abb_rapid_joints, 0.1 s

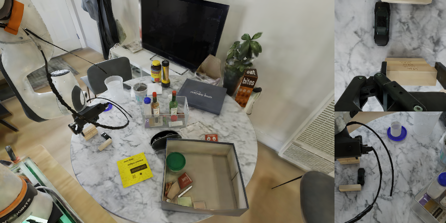R joints 7 17 14 -155 -38 172 -34, 333 181 62, 0 -1 -100, -100 -1 0, 72. Camera 135 -456 736, 58 41 -70, 59 -81 1
MoveAbsJ [6.8,17.4,13.6,-154.6,-37.6,172.1,-34.0], vmax, fine, tool0;
g_MoveTo 71.6;

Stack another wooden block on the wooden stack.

MoveAbsJ [7.5,19.0,13.3,-153.7,-37.5,172.9,-33.7], vmax, fine, tool0;
g_MoveTo 32.0;
